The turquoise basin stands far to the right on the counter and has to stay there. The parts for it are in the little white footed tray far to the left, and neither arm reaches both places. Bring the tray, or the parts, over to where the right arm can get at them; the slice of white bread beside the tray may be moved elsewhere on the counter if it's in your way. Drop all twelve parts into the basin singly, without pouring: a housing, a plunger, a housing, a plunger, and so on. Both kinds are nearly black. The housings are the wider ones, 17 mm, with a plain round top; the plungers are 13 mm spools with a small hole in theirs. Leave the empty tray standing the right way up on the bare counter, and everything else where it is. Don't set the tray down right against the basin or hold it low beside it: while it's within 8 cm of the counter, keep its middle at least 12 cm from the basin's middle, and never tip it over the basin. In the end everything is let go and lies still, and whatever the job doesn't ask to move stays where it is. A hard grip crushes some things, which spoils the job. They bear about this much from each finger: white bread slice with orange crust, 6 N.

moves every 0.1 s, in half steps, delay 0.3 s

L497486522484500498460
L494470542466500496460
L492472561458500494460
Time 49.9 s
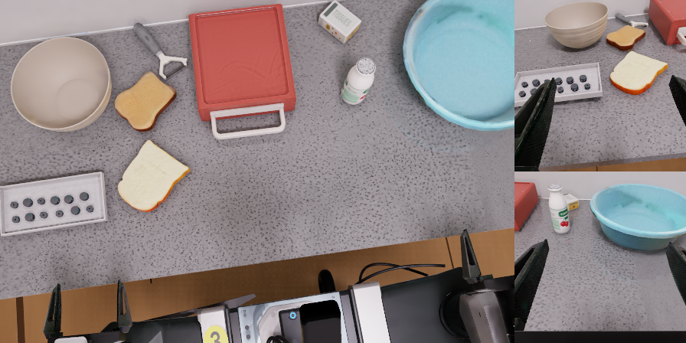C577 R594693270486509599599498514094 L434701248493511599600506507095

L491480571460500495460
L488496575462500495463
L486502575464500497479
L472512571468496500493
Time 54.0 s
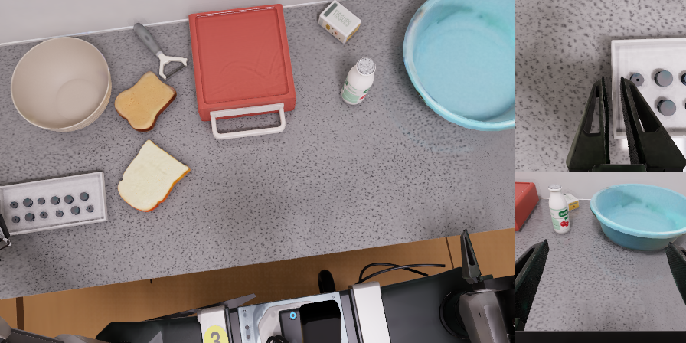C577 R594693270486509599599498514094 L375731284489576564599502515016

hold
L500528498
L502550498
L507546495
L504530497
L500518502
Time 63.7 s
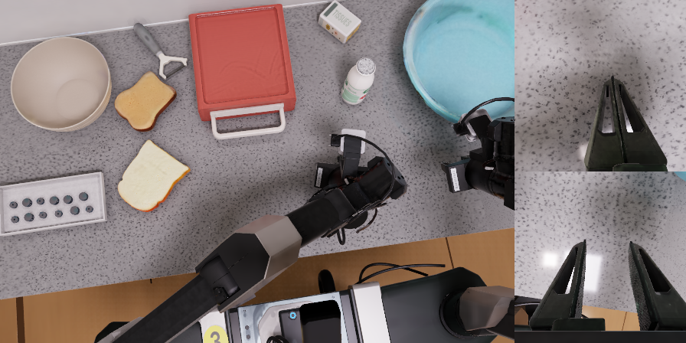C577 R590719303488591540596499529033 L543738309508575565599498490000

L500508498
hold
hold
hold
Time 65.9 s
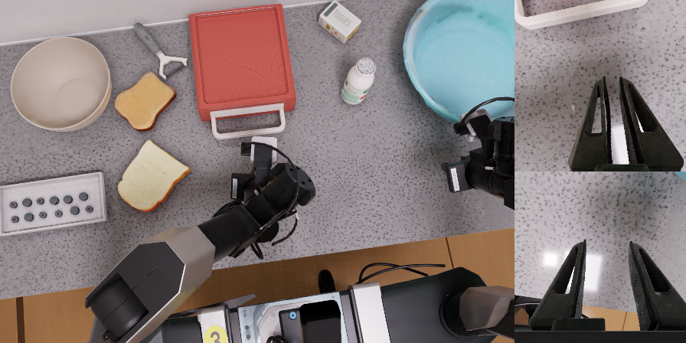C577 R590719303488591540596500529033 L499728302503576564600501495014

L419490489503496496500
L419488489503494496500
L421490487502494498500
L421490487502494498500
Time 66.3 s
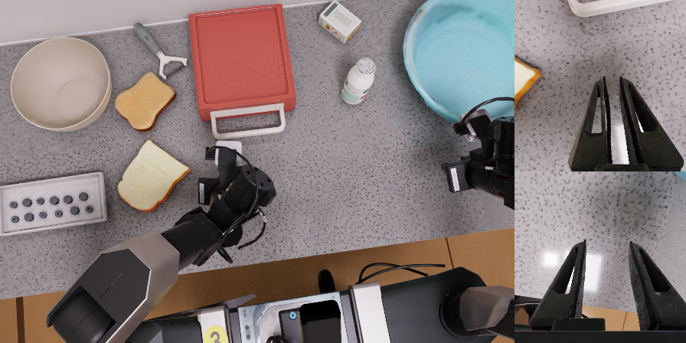C577 R590719303488591540596500529033 L485727300501577564600501497014

L421490487
L421490487502494498500
L419490489502494498500
L421492487502494498500
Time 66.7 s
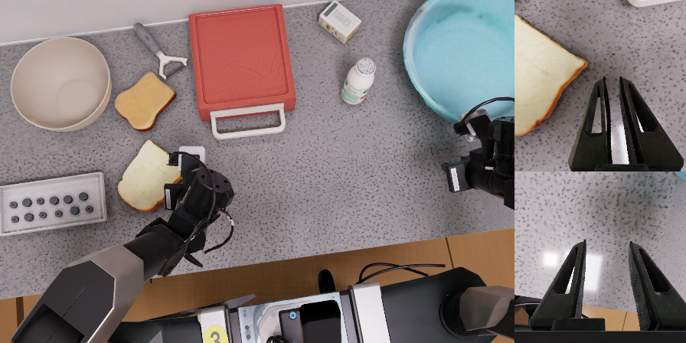C577 R590719303488591540596500529033 L470727298500577564600501499014

L419490487503492496500
L421492487503494496500
L419490489504494499500
L419492487502494498500
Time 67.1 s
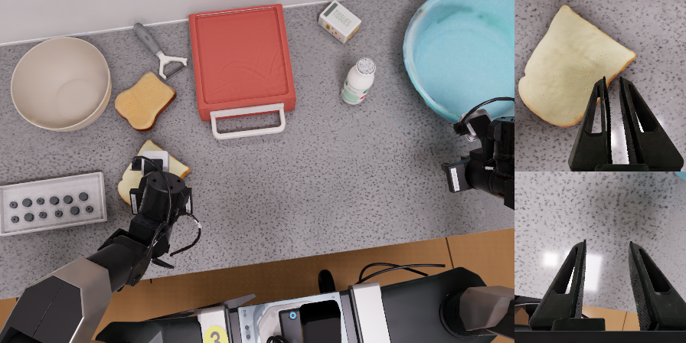C577 R590719303488591540596500529033 L455728296498577564600501502014

L419490487502492498500
L421490487504492501500
L421490487504494501500
L421492485502494498500
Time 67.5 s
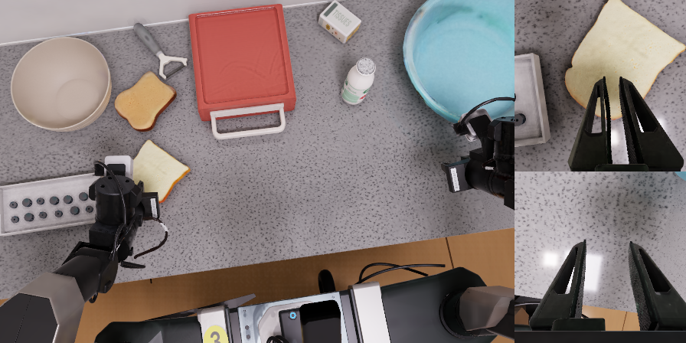C577 R590719303488591540596500529033 L440727294498577563600500503014

L419492487502492498500
L419492487504492501500
L419492485504492501500
L421494487502492500500
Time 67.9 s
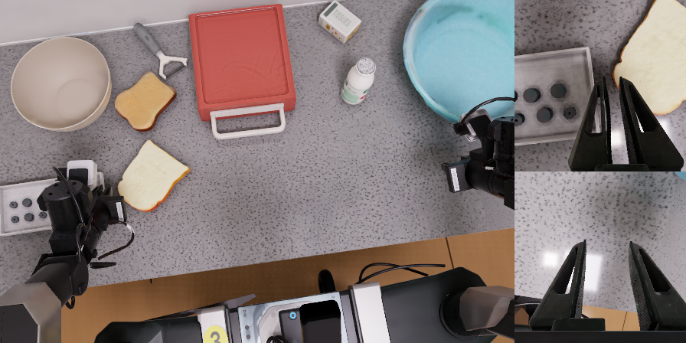C577 R590719303488591540596500529033 L426727292497577564600500505014

L419496487500492500500
L419496489500492500500
L419500487500492500500
L421500487500494498500
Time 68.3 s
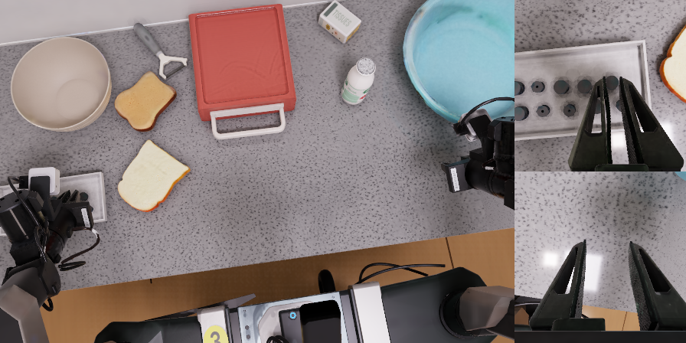C577 R590719303488591540596500529033 L411726290495576565600501507014

L421500487500494498500
L419500489500492500500
L421502487500494500500
L429504489
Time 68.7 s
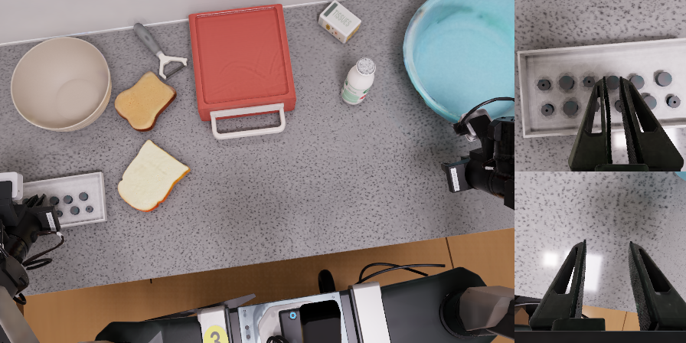C577 R590719303488591540596500529033 L396726287493576565600501510014

L439504490500494498500
L451502491
L470500496
L480508497
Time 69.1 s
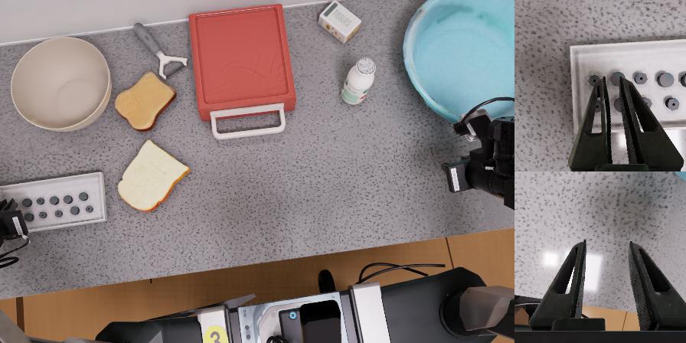C577 R590719303488591540596500529033 L382727285491576564599501513014

L486516498
L486518496
L488516496
L490514497
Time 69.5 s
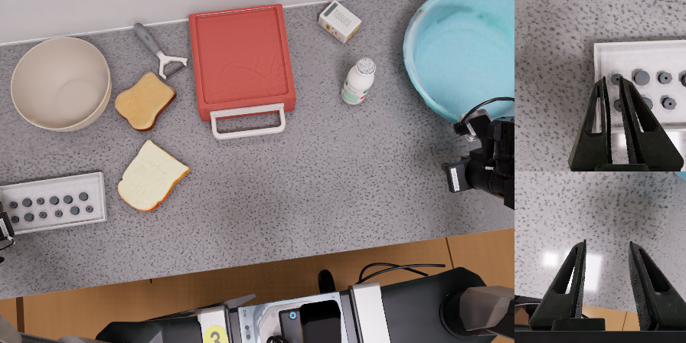C577 R590719303488591540596500529033 L378728285491576564599501513014

L492514497
L492514497
L493514495
L497508496
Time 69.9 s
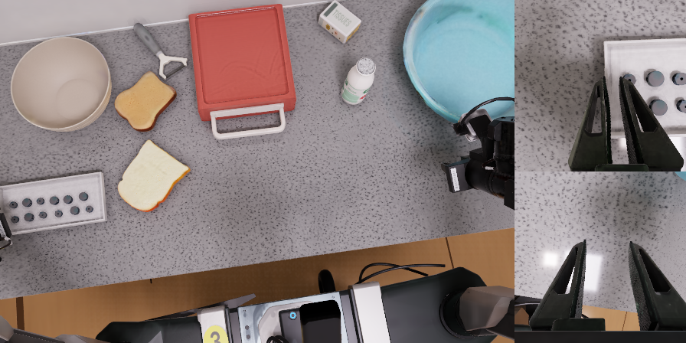C577 R590719303488591540596500529033 L376731285490576564599501513014

L501504496
hold
hold
L500514498
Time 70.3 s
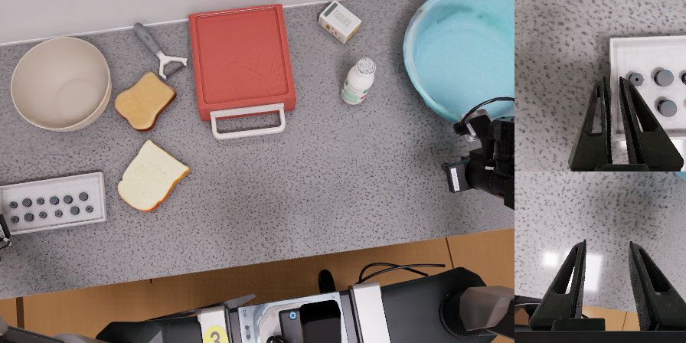C577 R590719303488591540596500529033 L375732285491576564599501514014

L501524496
L503530494
L503526494
L501520496
L500516498
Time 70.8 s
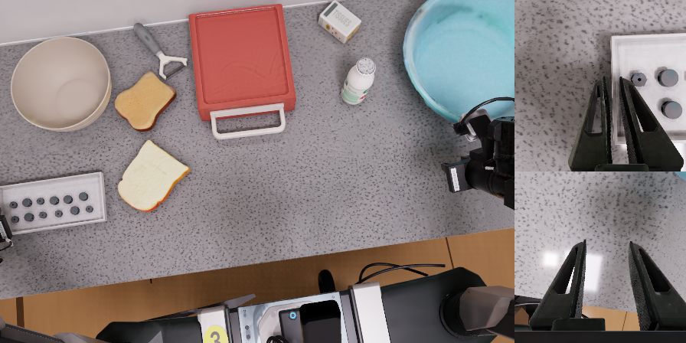C577 R590719303488591540596500529033 L374736284491576564599501514014

L500516498
L502518498
L503512496
L502508498
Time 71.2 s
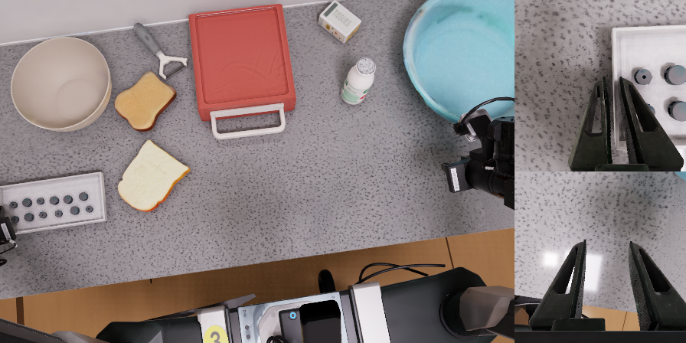C577 R590719303488591540596500529033 L374739284490576564599501513014

L502504500
L502504498500498500486
L502504498500498500486
hold
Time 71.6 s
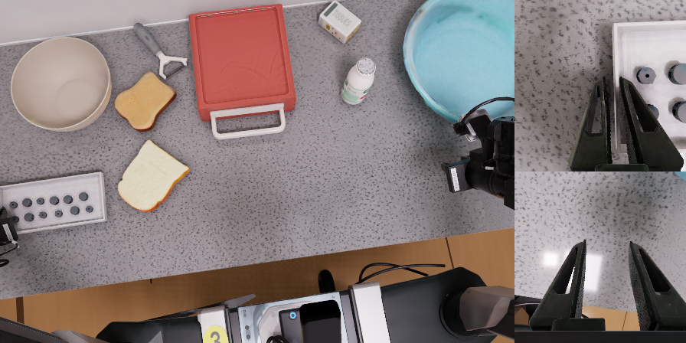C577 R590719303488591540596500529033 L374740284491576564599501513014

hold
hold
hold
hold
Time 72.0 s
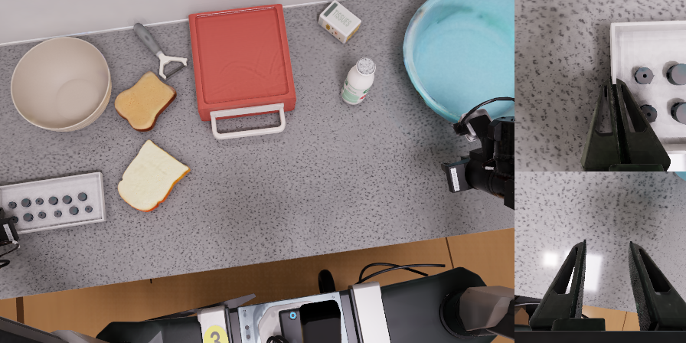C577 R590719303488591540596500529033 L374740284490576565599501514003

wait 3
L500494498
L500488498
L500476500
L500466498
L498452502
L493438507505502505498
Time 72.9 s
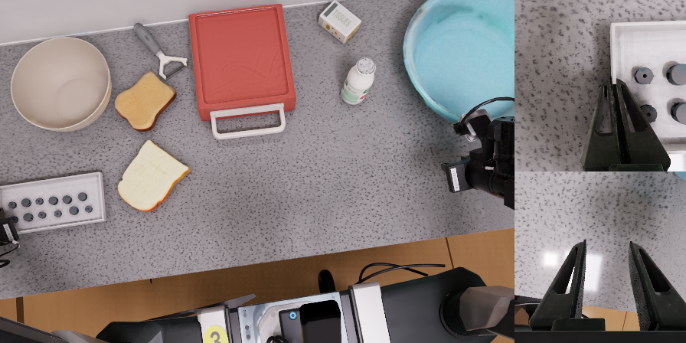C577 R590719303488591540596500529033 L375740284491577564599500515003

L489448511507502507498
L489464511507500505498
L493478507506500503498
L493478507508500503498
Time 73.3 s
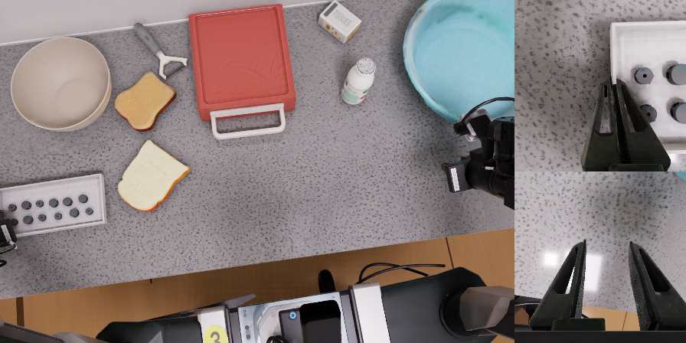C577 R590719303488591540596500529033 L375735283492578562599499514003

L493478507507500505498
L495478507506500503498
L495484505
L497488506
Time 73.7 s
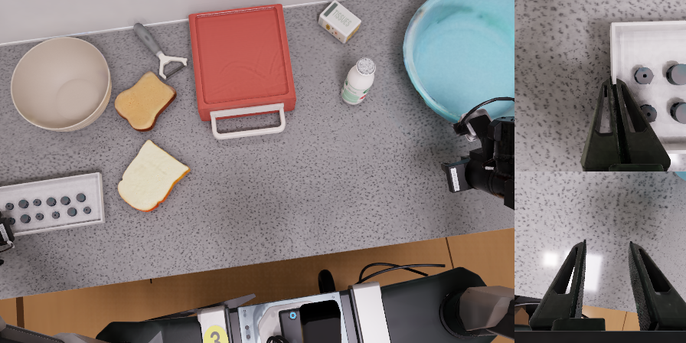C577 R590719303488591540596500529033 L375735283492578562599499514003

L498494502
L500496502
hold
hold
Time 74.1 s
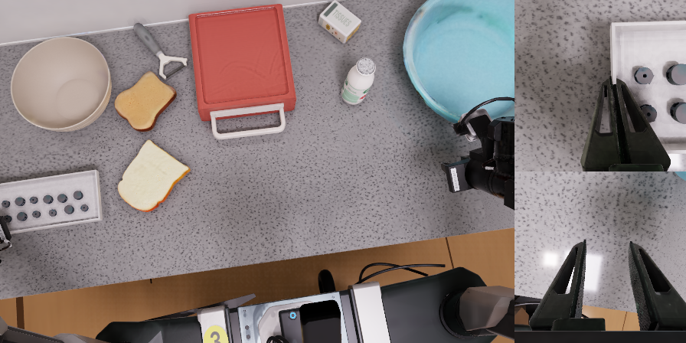C577 R590719303488591540596500529033 L375733284491577563599500514003

hold
L522496503500502500498
L544492506
L565494509500504500498
L575496510
L580496509500506502498
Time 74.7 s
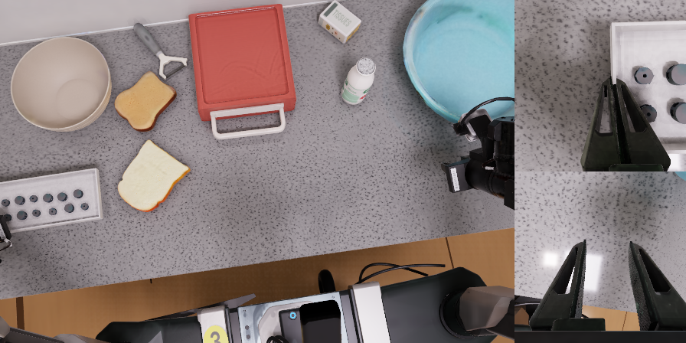C577 R590719303488591540596500529033 L378731284491576564599500515003

L580498509500508502498
L580500509498506500498
L580502509
L579502511500506502498
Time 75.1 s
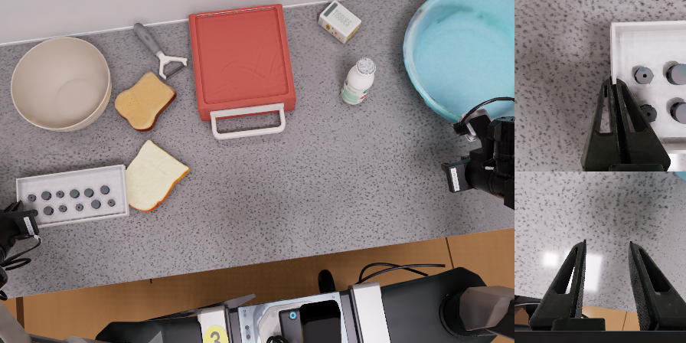C577 R590719303488591540596500529033 L392730287492576565599500512003

L581502511500508502498
L582502509500508500498
L579502511500508500498
L579502511500508500498
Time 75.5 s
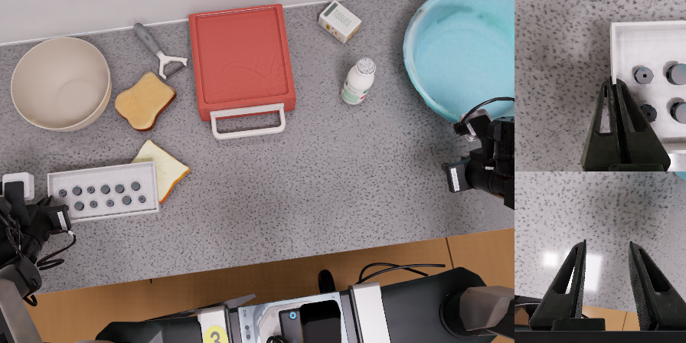C577 R590719303488591540596500529033 L407730289493577564599500511003

L580502509500508502498
L580502509500506502498
L580502509500506500498
L579500511500508500498
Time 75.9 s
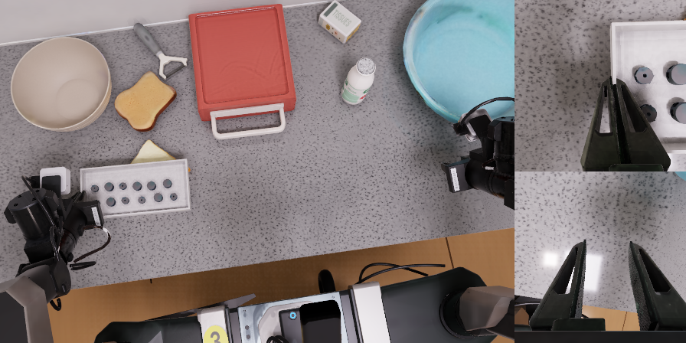C577 R590719303488591540596500529033 L421730291495576564600500508003

L579500511500508502498
L579502511500508502498
L579504513500508500498
L579508513498508502498
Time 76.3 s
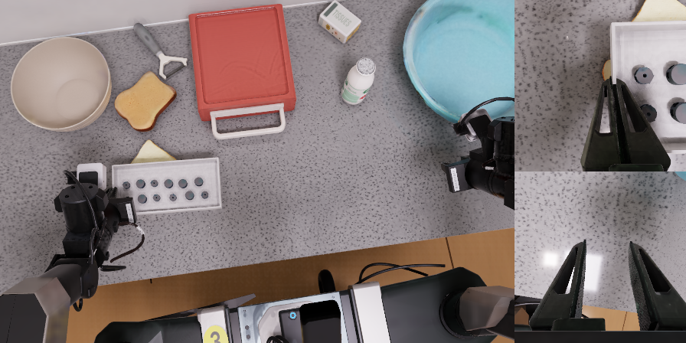C577 R590719303488591540596500529033 L436730293496576564600500507003

L579510513498506502498
L579510513498506502498
L579510511498506502498
L579510511498506502498
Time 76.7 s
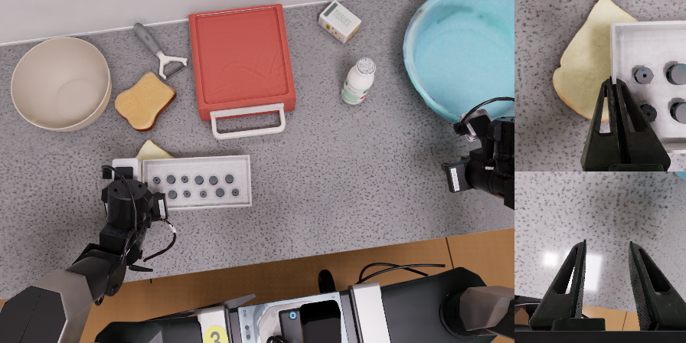C577 R590719303488591540596500529033 L451729295498575566600499504003

L579508513497508504498
L577508512497506504498
L579508513500506502498
L579510513500506502498
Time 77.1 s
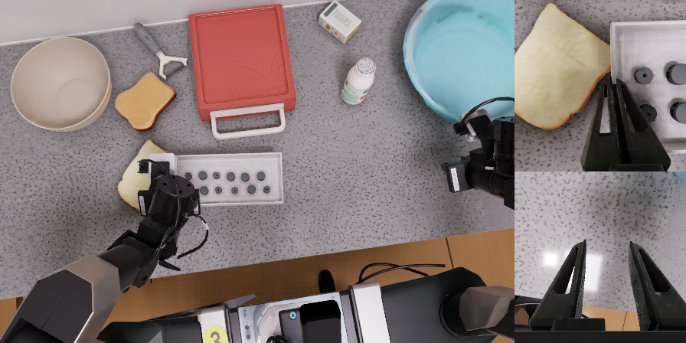C577 R590719303488591540596500529033 L466729297500576565600499501003

L577510512
L577510512499504504498
L579508513499506504498
L579510511500506502498
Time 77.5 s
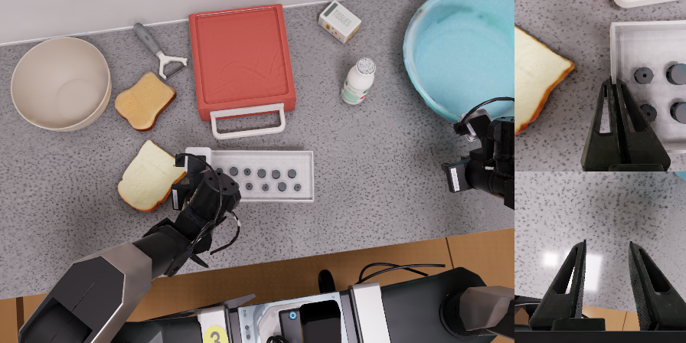C577 R590719303488591540596500529033 L480729299502576565600499499003

L579510513
L577510512500504502498
L577510512
L577510512499504504498
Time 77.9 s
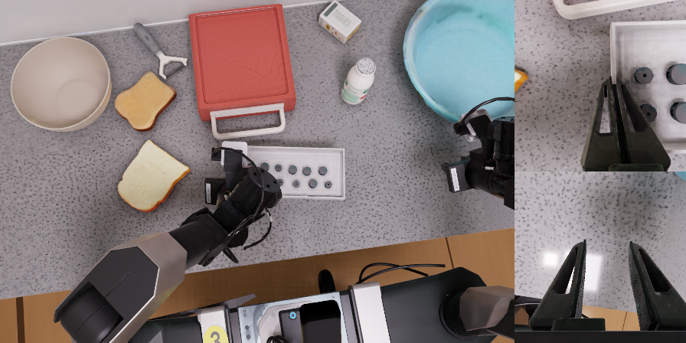C577 R590719303488591540596500529033 L495728302504576565600499496003

L579510511499506504498
L579510511
L579510513
L579512513502504502498
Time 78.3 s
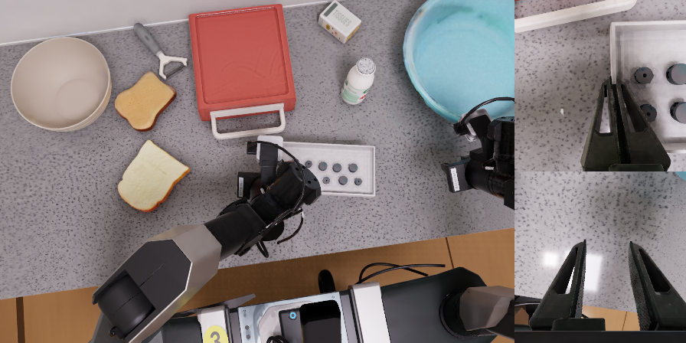C577 R590719303488591540596500529033 L510728304505576564600499493003

L579514511
L577514510500504502498
L577514510
L547514508
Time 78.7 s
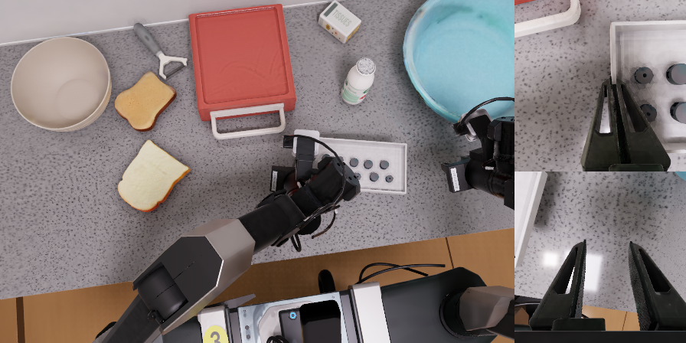C577 R590719303488591540596500529033 L525728306506576565600499491003

L540526505502502502498
L536536505
L540540505
L524532501
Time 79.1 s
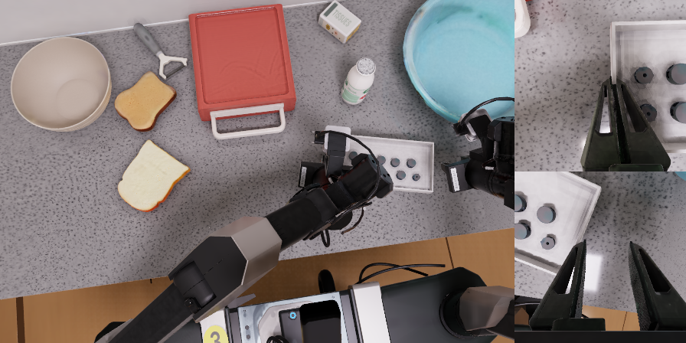C577 R590719303488591540596500529033 L535729308508576564599499490003

L514530502
L510530501
L512528502
L510530499
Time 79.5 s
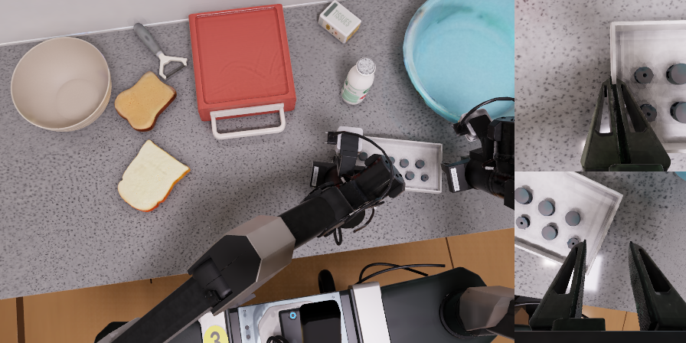C577 R590719303488591540596500529033 L540734308507577564599499489003

L510528499
L506524501
L504526501
L500528498
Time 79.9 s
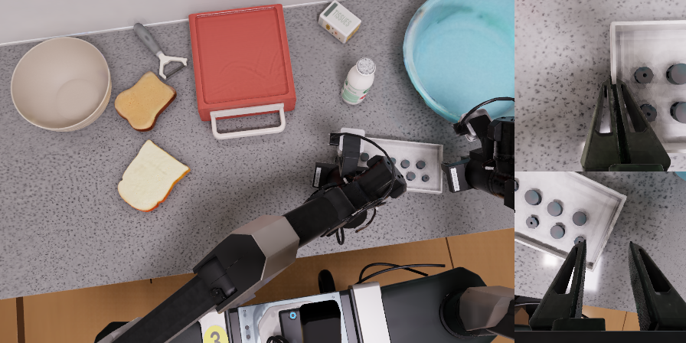C577 R590719303488591540596500529033 L542737309508577564599499489003

L498526498
L498522498
L500516498
L500512500
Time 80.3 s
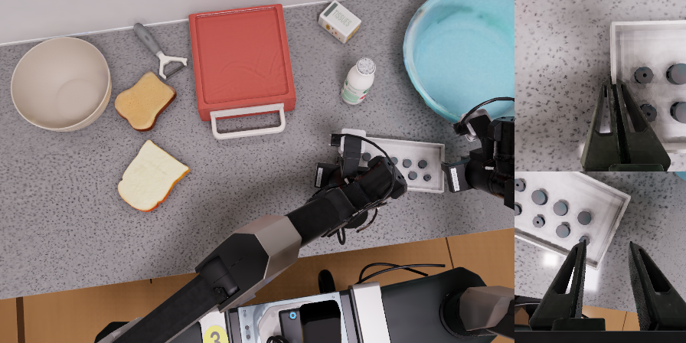C577 R590719303488591540596500529033 L542739309508576564599498489003

L498512500
L500512500
L500510498
L500508498
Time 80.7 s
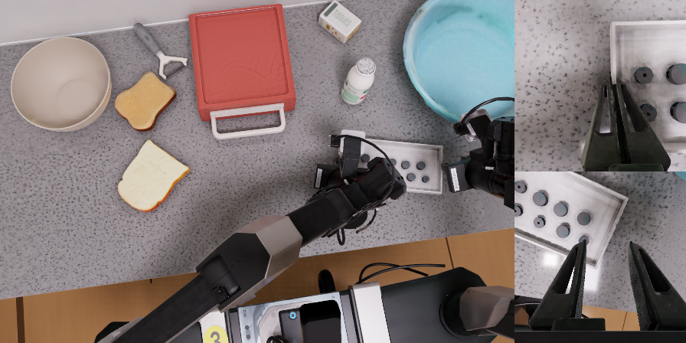C577 R590719303488591540596500529033 L542739309508576564599499489003

L500506498
L500506498
L500506498
L500506498
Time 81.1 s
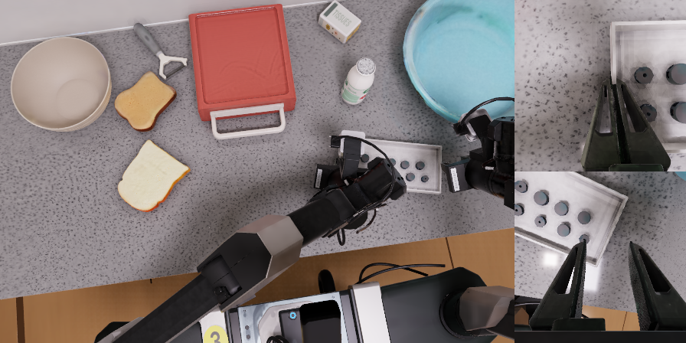C577 R590719303488591540596500529033 L543740309507576565599499490003

L498504498
L498504498
hold
R500500500500500500492 L500502500500502500514
R500500500500500500492 L498502500500502500510
L498502500498502502506
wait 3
L500470500
